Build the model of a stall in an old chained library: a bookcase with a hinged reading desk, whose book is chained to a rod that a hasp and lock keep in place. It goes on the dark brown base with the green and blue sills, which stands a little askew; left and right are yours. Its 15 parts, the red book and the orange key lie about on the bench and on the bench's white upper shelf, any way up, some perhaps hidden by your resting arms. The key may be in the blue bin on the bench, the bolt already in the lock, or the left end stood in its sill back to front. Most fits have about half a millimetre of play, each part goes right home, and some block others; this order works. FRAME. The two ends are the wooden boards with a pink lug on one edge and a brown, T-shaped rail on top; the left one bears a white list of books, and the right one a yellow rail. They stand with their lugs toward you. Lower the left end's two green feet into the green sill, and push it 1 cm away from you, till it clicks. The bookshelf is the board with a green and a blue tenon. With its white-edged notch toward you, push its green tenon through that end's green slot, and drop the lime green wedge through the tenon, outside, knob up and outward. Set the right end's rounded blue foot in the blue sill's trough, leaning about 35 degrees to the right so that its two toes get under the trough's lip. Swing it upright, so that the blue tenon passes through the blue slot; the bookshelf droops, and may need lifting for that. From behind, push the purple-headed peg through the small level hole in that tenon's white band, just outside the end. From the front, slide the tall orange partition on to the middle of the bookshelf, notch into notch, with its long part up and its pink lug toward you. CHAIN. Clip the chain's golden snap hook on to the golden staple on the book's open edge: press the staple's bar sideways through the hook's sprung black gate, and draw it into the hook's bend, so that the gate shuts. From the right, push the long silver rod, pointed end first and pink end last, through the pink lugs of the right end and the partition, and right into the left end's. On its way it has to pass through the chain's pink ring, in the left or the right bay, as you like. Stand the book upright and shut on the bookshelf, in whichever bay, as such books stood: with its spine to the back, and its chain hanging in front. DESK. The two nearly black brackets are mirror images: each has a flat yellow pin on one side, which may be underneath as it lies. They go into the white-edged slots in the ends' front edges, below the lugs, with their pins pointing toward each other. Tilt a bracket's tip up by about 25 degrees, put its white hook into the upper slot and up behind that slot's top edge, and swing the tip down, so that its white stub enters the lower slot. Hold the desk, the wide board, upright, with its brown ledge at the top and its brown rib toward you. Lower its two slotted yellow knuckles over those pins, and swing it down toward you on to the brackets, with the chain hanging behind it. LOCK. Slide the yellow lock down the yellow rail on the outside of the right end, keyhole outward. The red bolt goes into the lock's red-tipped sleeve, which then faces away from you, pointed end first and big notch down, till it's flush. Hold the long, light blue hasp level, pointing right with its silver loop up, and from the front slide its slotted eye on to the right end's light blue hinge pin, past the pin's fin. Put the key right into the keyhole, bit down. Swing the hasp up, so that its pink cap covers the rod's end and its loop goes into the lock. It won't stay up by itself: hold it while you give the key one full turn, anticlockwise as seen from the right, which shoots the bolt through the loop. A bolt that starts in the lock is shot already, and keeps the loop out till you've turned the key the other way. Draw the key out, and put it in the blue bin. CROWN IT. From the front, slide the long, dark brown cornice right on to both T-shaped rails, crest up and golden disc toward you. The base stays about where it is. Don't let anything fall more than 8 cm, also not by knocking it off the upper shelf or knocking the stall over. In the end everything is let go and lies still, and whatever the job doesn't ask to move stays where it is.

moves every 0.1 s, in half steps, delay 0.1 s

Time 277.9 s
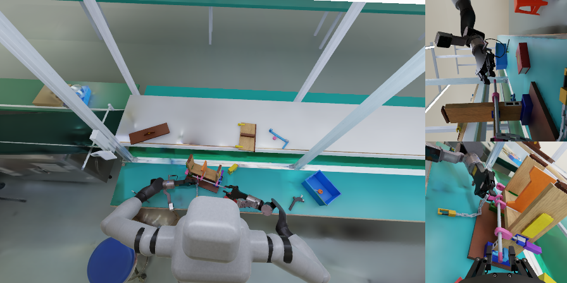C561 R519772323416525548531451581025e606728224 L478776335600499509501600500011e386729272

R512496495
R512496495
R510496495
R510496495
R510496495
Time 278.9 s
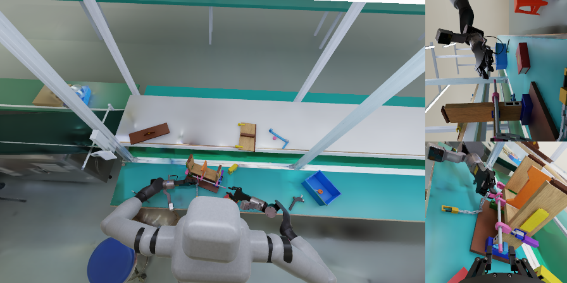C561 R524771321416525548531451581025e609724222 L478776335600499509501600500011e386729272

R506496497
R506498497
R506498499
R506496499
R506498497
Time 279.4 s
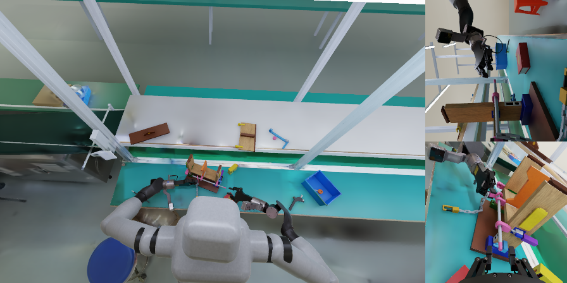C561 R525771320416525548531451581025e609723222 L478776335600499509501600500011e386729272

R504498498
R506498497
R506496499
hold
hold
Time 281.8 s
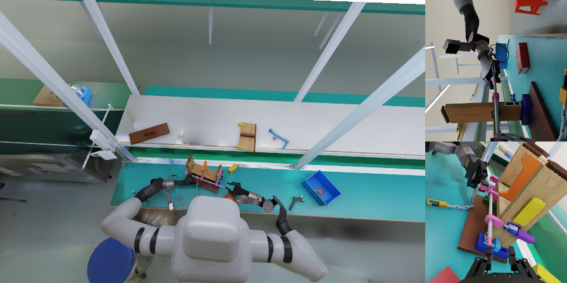C561 R523776330416524549533451580025e606731229 L478776335600499509501600500011e386729272

R482500506
R484500505
R486500505
R486500503
R486500503
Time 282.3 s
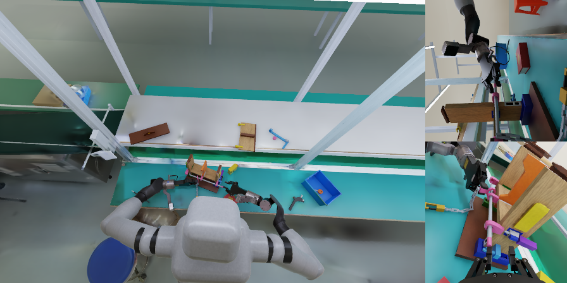C561 R519776331416524549533451580025e604733230 L478776335600499509501600500011e386729272

R490500503
R492500503
R492500503
R490500503
R490500503
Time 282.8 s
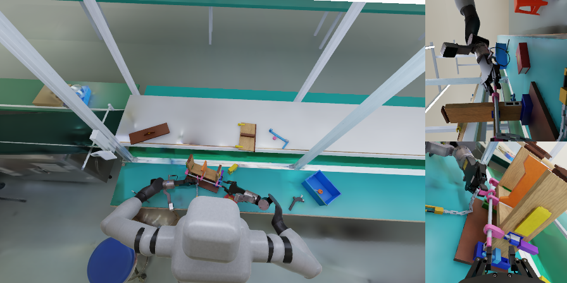C561 R517776332416524549533451580025e603735231 L478776335600499509501600500011e386729272

R492500501
R494502501
R494502501
R492502503
R492502503
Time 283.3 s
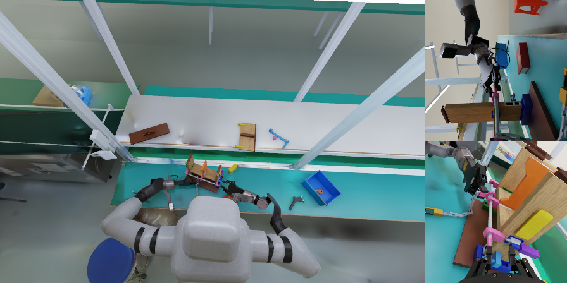C561 R516776332416524549533450580025e602736231 L478776335600499509501600500011e386729272

R494502503
R494502503
R494502503
R494502501
R494502501
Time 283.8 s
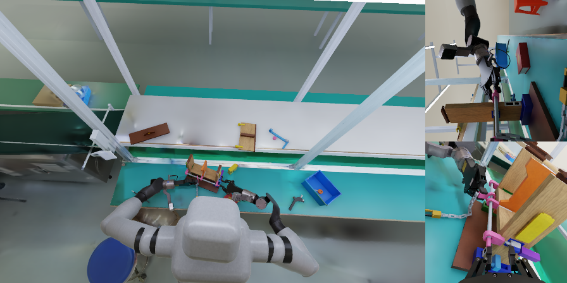C561 R514776333416524549533450580025e601737232 L478776335600499509501600500011e386729272

hold
hold
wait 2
L500500500500500500520
L500500500500500500520
L500500500500500500516
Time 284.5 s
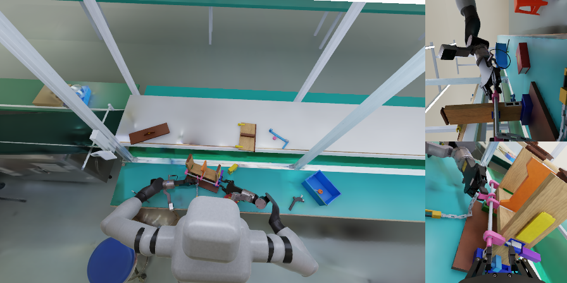C561 R514776333416524549533450580025e601737232 L478776335600499509501600500020e386729272

hold
hold
hold
hold
hold
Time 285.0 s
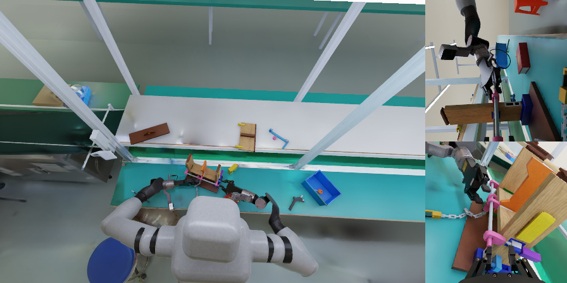C561 R514776333416524549533450581025e601737232 L478776335600499509501600500030e386729272

hold
hold
L484500499e496494498
L455500496e488486497
L447504495e486484495
L470506499e492490497
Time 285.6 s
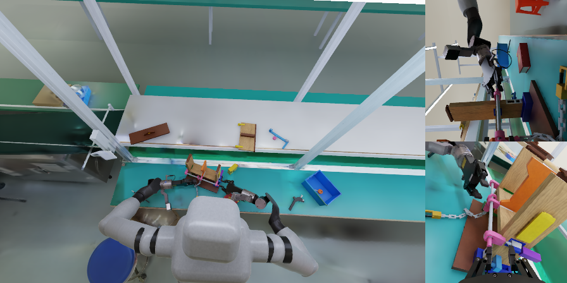C561 R514776333416524549533450581025e601737232 L473775335600498509502600501030e385727271

L492504499
hold
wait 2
R504500498e504496500
R512500495e508492497
R516500495e508490495
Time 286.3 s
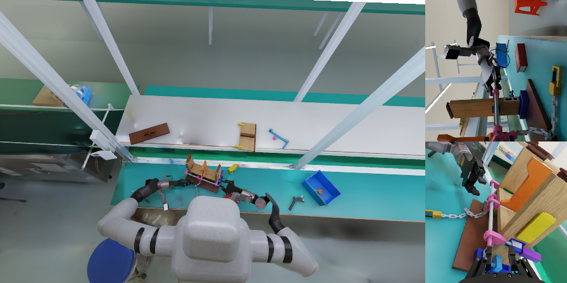C561 R514776333416524549532450581025e601737232 L470776334600499509501600500030e384726271

R512500499e506494497
R506500501
R504498502
R504498502
R504500502
hold
R515496493e509488493
R540490478e524468480
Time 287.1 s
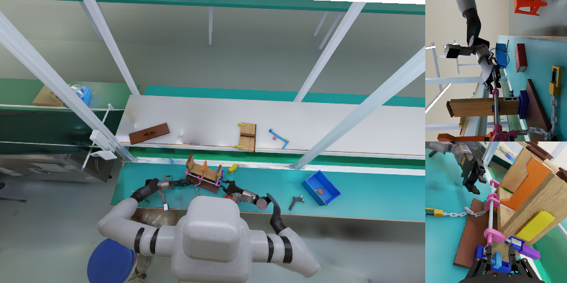C561 R516776332416524549533450581025e603735231 L470776334600499509501600500030e384726271

R544488474e526464480
R523498484e515480489
R504500496
hold
hold
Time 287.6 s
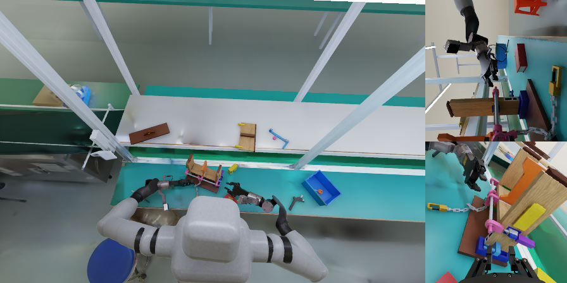C561 R522774329416524549533450580025e606730228 L470776334600499509501600500030e384726271

hold
R500500498500498500540
R500500498500500500540
R500500500500500500529
R500502498498500500510
hold
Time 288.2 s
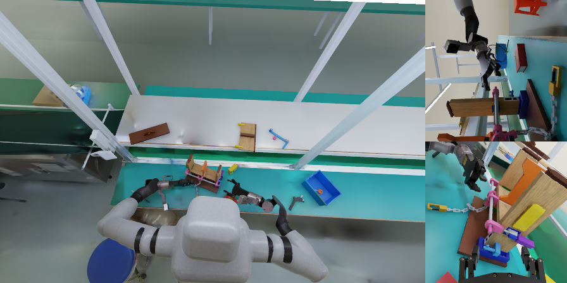C561 R522774329416524549533451581065e606730228 L470776334600499509501600500030e384726271

hold
hold
R502502496496504502500e501496494
R505506486489514507500e504486480
R514514471477526514500e509470461
R522526454465538517500e511456447
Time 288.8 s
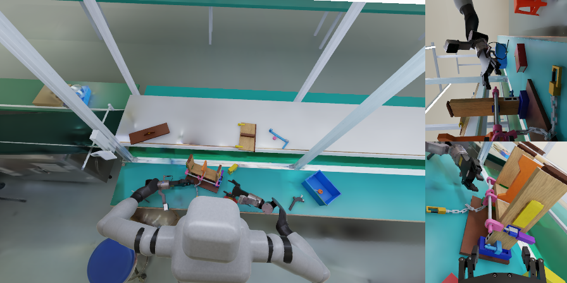C561 R523775327419523554541457581066e607727225 L470776334600499509501600500030e384726271

R533540441457544516500e511444443
R538550426453546512500e513436445
R543556418452544506500e512434453
R537554413456538502500e511438463
R531544423464528499500e510448475
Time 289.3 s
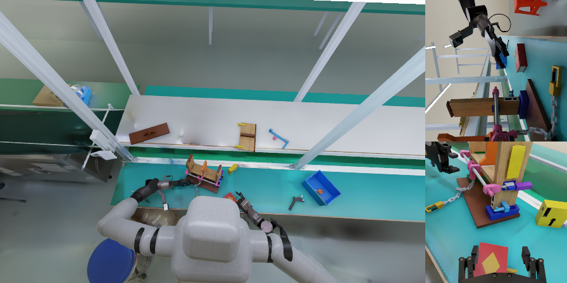C561 R533786312442540571575492565066e610714213 L470776334600499509501600500030e384726271

R518526448476516500500e507468487
R508510479492506499500e504486496
R502500496
hold
hold
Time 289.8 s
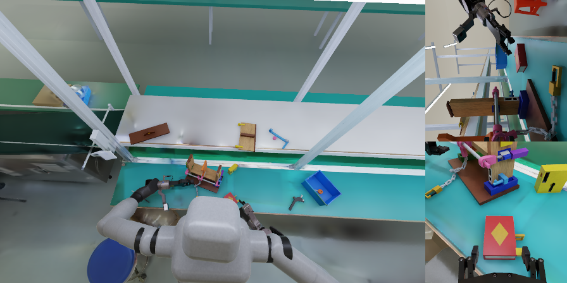C561 R536790304450550571582500558066e611708211 L470776334600499509501600500030e384726271

hold
R497504506
R493508511
R491508515
R491508515
R493506513
R495506510
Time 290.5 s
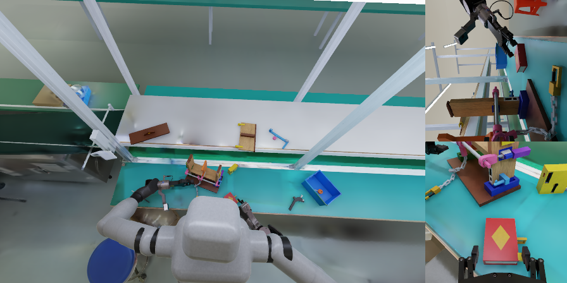C561 R534792306450550570582500558066e610712211 L470776334600499509501600500030e384726271

R497504508
R497504508
R495504508
R495506508
R497504508
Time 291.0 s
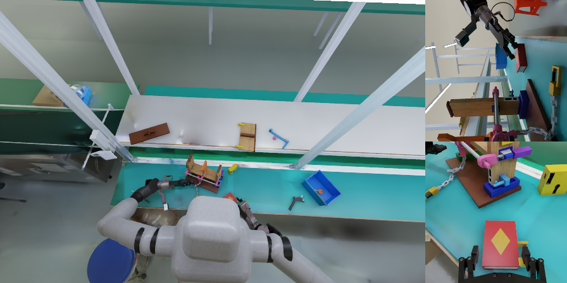C561 R533793308450550571582500558066e608714211 L470776334600499509501600500030e384726271

R497504506
R497504506
R497504506
R499502506
R497504506
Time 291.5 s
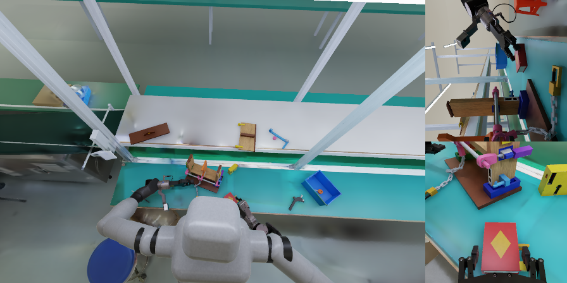C561 R532794309450550571582500558066e607716211 L470776334600499509501600500030e384726271

R497504506
R497504506
R497504506
R496502504
R499502506
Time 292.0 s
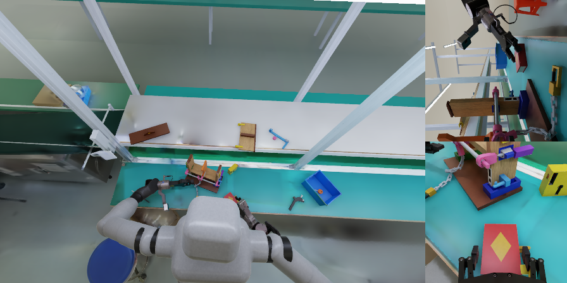C561 R531795310450550571582500558066e607718212 L470776334600499509501600500030e384726271

R499502506
R498502504
hold
hold
hold
R500502500498500500460
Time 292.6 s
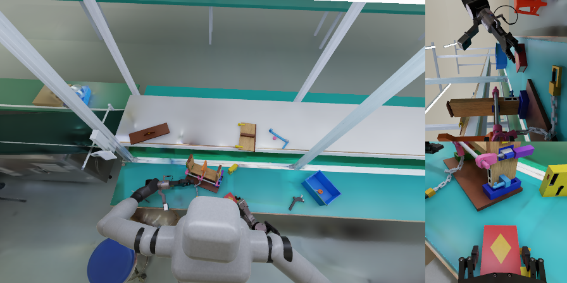C561 R531795311450550571582500558066e606719212 L470776334600499509501600500030e384726271

R500500500498500500460
R500500500500500500460
R500500500500500500460
R500500500500500500460
hold
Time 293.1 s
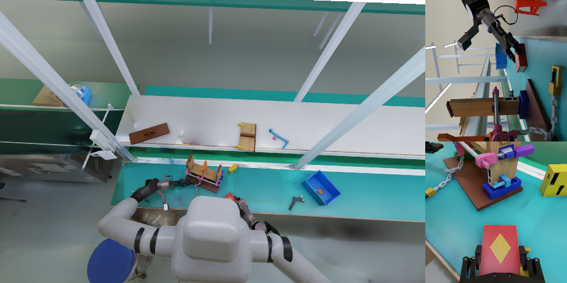C561 R531795311450550570582500558056e606719212 L470776334600499509501600500030e384726271

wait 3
R494496501496498504490e502500502
R480486498491492515490e507498509
R463468493484486527490e514494517
R453448494483482536490e518492523
R451430496487480537490e520492524
R459430495491482533490e516492521
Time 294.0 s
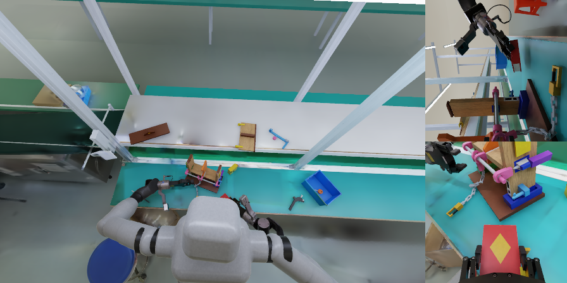C561 R522788308432545557572527565056e609718215 L470776334600499509501600500030e384726271

R476448498496488520490e511494513
R492476503499494508490e505498506
R498492504
R500496504
R500496504
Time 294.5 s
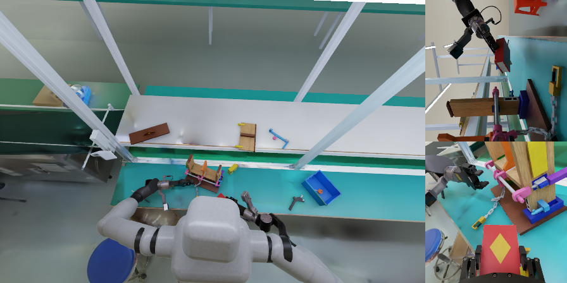C561 R518780307422538550562538568056e611717217 L470776334600499509501600500030e384726271

R500496504
R500496504
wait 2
R494498499500498504490e498504502
R474498496497494514490e495518510
R451496490490486527490e488538525
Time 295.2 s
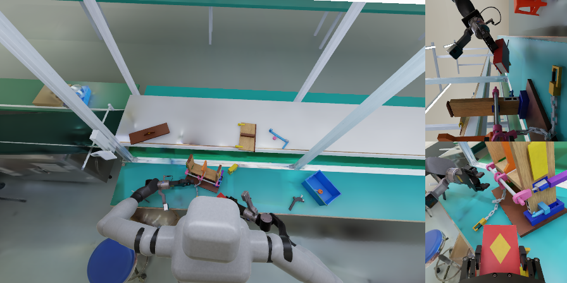C561 R516779307420536549560540569056e610719219 L470776334600499509501600500030e384726271

R435486490489478537490e485552539
R429474490492472543490e483558554
R429464492494470545490e480558566
R439458493498470542490e480552570
R451458494499472536490e482540570
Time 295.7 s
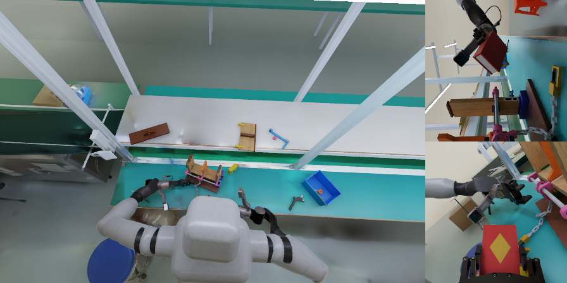C561 R500772303404506526524562575056e606730230 L470776334600499509501600500030e384726271

R468468497500476526490e485528560
R482480500501484516490e491518539
R492494501501494506490e495508516
hold
hold
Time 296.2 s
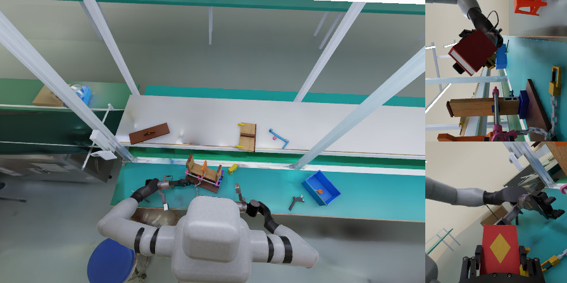C561 R494766303401489512502564577056e604736240 L470776334600499509501600500030e384726271

hold
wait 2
L502500500500500500539
L502500500500500500539
L500500500500500500527
L500500500500500500509
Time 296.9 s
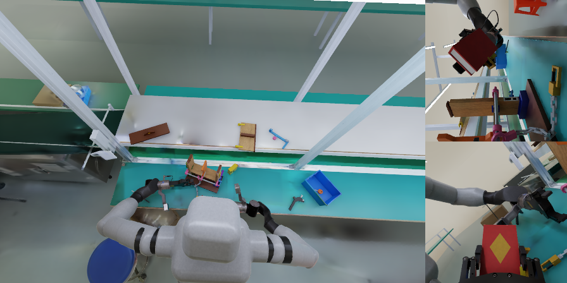C561 R494766302401489512502565576056e604736240 L470776334600499509501600500064e384726271

hold
hold
hold
L506494497504504500500e500498504
L523482492510514501500e501494516
L543464482518524504500e501486530
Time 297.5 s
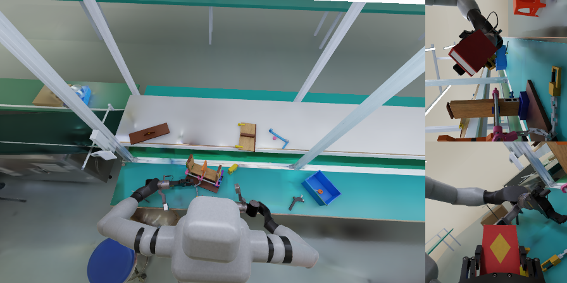C561 R494766302401489512502565576056e604736240 L471776334600500506500600502069e384726272

L556446473527536508500e497476540
L557442461533544511500e498466550
L550440455539548513500e499456556
L540446446544552518500e497448556
L525454446546552520500e497442552
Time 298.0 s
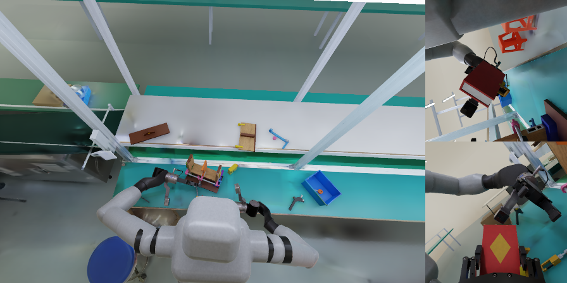C561 R494766302401489512502565576056e604736240 L484764323595514471496595530069e384718283

L509464447546552522500e498436548
L494476452544548524500e497434540
L483482463542542522500e497436530
L475488472538536521500e496442520
L474492480532528517500e495450514
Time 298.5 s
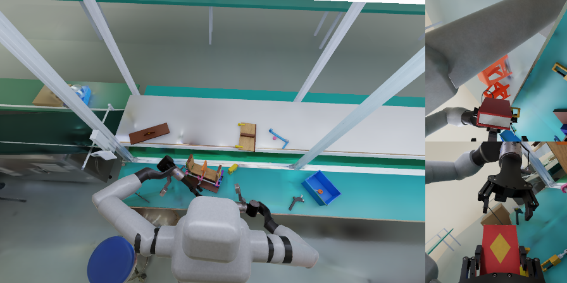C561 R494766302401489512502565576056e604736240 L484758311570548447499575566069e383703293

L479494488523520512500e497462508
L487496493513512507500e498478504
L496498496506506503500e500490502
hold
hold
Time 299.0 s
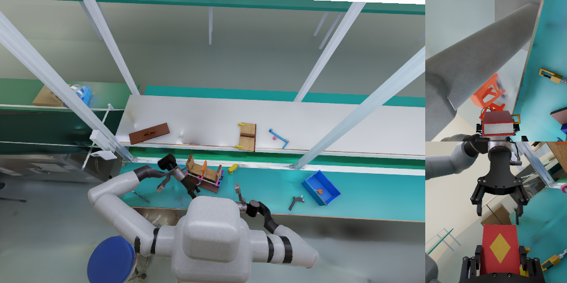C561 R494766302401489512502565576056e604736240 L480757308558561447502564577069e383696295

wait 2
L511514489e504508502
L533538469e509522507
L540542456496500498500e511526509
L521522470e506514503
L505506490
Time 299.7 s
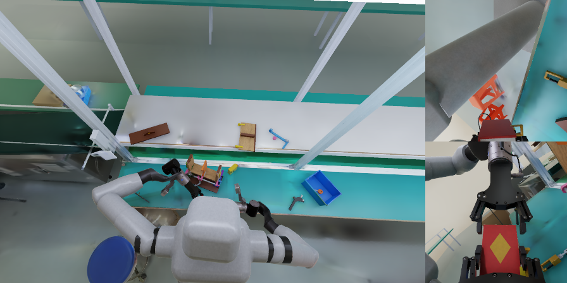C561 R494766302401489512502565576056e604736240 L485764304558562447502564577069e384699296

hold
hold
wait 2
L500498500500500500460
L500498500500500500460
L500500500500500500460
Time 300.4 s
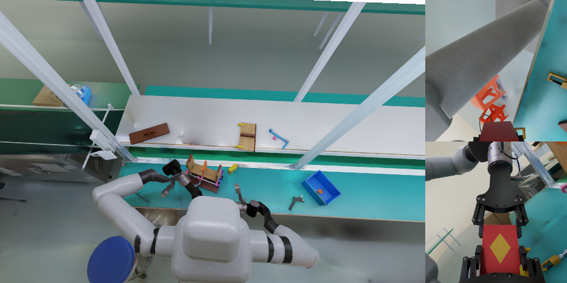C561 R494766302401489512502565576056e604736240 L486764303558561447502565576056e384700297

L500500500500500500460
L500500500500500500460
L500500500500500500460
hold
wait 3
R500500500500500500514
